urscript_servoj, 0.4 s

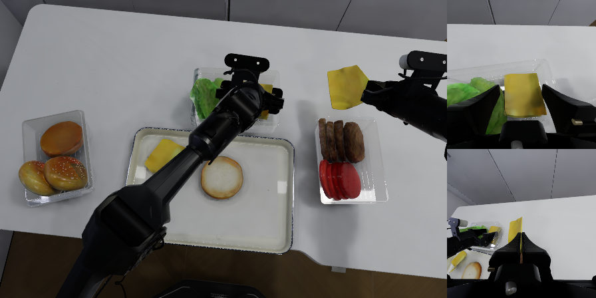R joints -3 106 -89 39 40 -30, 510 -245 185, 67 34 -66, 19 -94 -29, 1. L joints -35 140 -131 14 49 -36, 541 -25 56, 59 -15 -79, -12 -99 10, 84. Camera 156 11 759, 33 3 -95, 11 -99 1
servoj([-0.0468, 1.8542, -1.5530, 0.6840, 0.7040, -0.5208]) # right
rq_move(252) # right
servoj([-0.6054, 2.4475, -2.2915, 0.2387, 0.8573, -0.6261]) # left
rq_move(41) # left

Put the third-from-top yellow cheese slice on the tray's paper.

rq_move(255) # right
servoj([-0.6095, 2.4516, -2.2840, 0.2421, 0.8530, -0.6245]) # left
rq_move(43) # left
